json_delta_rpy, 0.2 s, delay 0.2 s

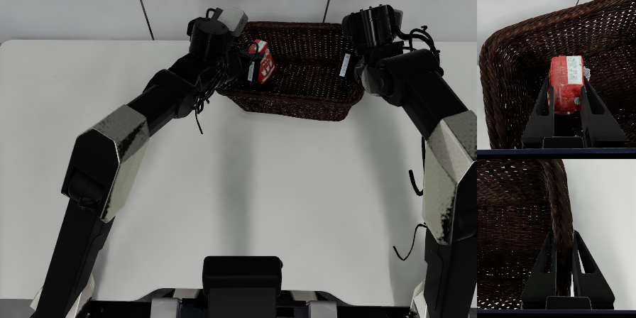R 475 -227 146, 62 -14 -77, -24 -97 -2, 16. L 526 -19 119, 65 -58 -49, -55 -81 23, 24. Camera 1 -8 817, 39 2 -92, 2 -100 -2

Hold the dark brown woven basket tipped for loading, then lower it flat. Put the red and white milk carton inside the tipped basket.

{"right": {"grip": 0.00}, "left": {"position": {"x": -0.6, "y": 0.4, "z": -0.1}, "rotation": {"roll": 0.2, "pitch": 0.4, "yaw": -0.4}, "grip": 0.53}}
